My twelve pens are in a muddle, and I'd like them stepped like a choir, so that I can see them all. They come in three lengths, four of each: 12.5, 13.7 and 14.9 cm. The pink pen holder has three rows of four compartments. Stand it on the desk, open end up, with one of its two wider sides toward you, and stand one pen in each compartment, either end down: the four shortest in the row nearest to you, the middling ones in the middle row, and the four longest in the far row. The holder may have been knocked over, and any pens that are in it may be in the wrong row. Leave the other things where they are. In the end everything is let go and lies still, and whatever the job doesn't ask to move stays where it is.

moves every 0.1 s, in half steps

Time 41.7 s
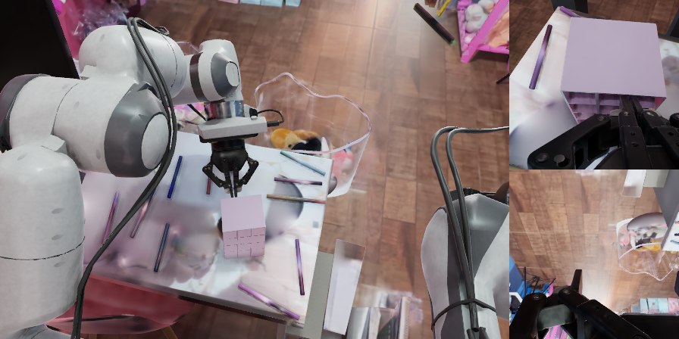C552 R584642344514587547403502524088e529601203 L486715398511570430401502487004e444603352

L493504491
L495506493
L497506496
L498502498
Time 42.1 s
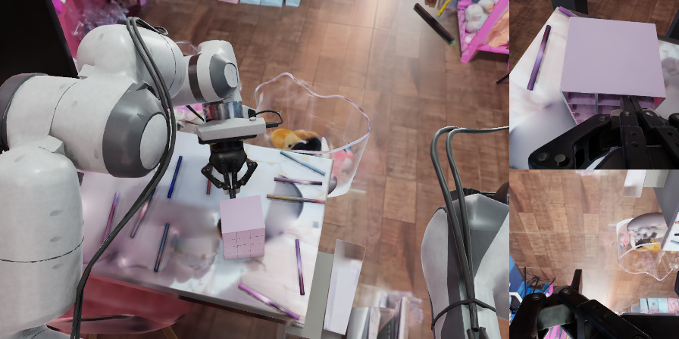C552 R584642344514587547403502524088e529601203 L485715397511570430401502486002e444601351

L498498498
R497502506498504502500 L500488498504508498498
R495504511496508503500 L502480498508512499498
R489510527487518507492 L504472498516522498498
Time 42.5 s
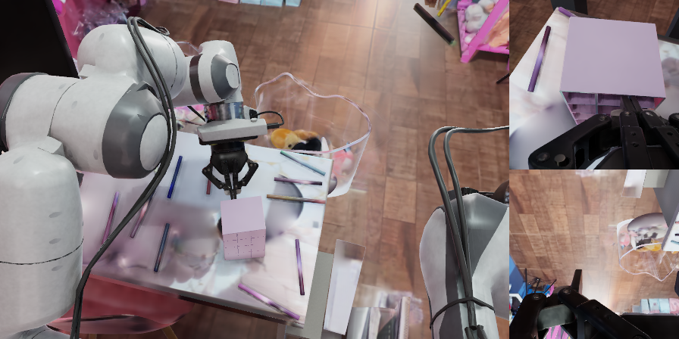C552 R583643344514587546403502526087e529600204 L486715396510572431401503488002e444600349

R483514540481526508492 L502464498524532499498
R479516556475536511487 L500458496530540502498
R480516564468542514492 L501454494534546502498
R482518570466546516487 L501456490536548500498
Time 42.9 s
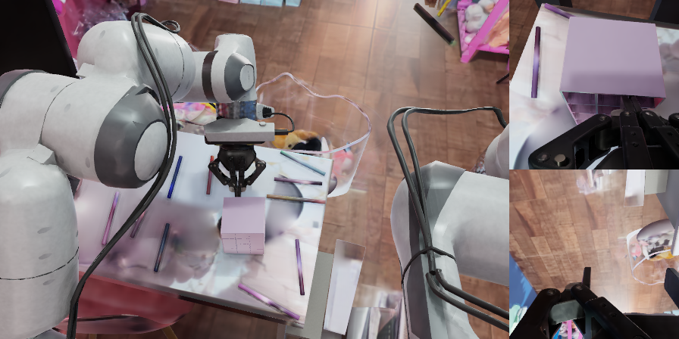C552 R579646350517592535409501541071e529591213 L488711396500581441400504505002e446594343

R483520576466546518493 L499460490536548498498
R480526584467546522488 L493464489535546494498
R477532590469546524493 L489468489533546494498
R485524571478534519494 L485476492525536495498
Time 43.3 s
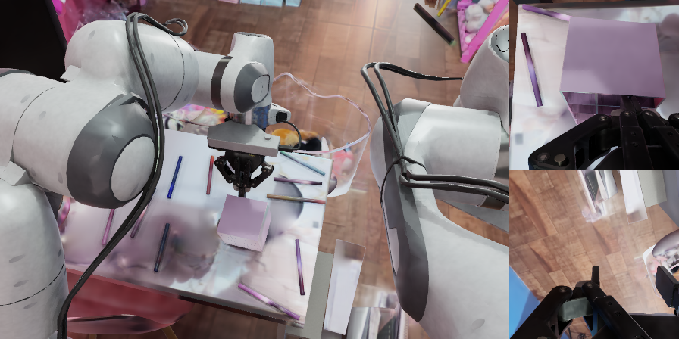C552 R575651360514597518419500559058e531580232 L490708395492590457404504526002e445587333

R483526573480532520492 L487478492523534495498
R479528572481534522492 L488480497525534495498
R476524564483532520492 L492480499523532497498
R473528571481534520492 L492478497523534495498
